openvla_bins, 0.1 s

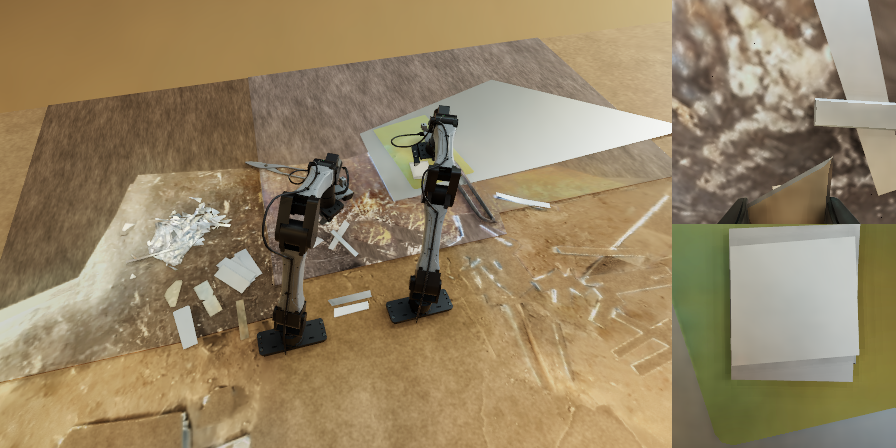R 343 -234 1475, -4 35 93, 99 -9 8, 89. L -31 -26 1328, 0 53 85, 69 61 -38, 28. Camera 1130, 0 -60 -80

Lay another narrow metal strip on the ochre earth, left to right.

125 132 126 127 127 127 207 118 129 128 128 124 122 60
